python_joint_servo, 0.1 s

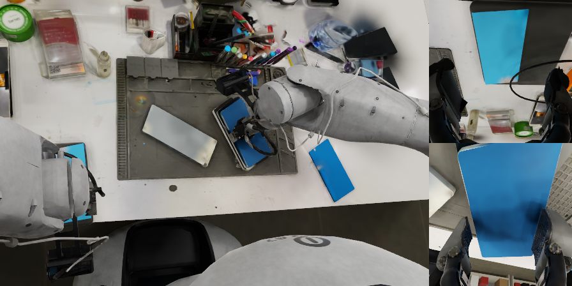R joints -7 -59 -19 -91 5 38 59, 367 -123 52, 0 0 -100, 42 -91 0, 69. L joints -44 -59 85 -135 106 -22 -7, 210 272 124, 0 0 -100, -9 100 0, 89. Camera 154 199 856, 22 -28 -93, -6 -96 28
right.servo_j([-0.116, -1.026, -0.340, -1.591, 0.082, 0.665, 1.024])
right.gripper.move(0.069)
left.servo_j([-0.760, -1.034, 1.484, -2.355, 1.845, -0.383, -0.125])
left.gripper.move(0.089)

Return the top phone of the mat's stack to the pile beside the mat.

right.servo_j([-0.094, -1.009, -0.336, -1.624, 0.083, 0.677, 1.044])
right.gripper.move(0.052)
left.gripper.move(0.090)
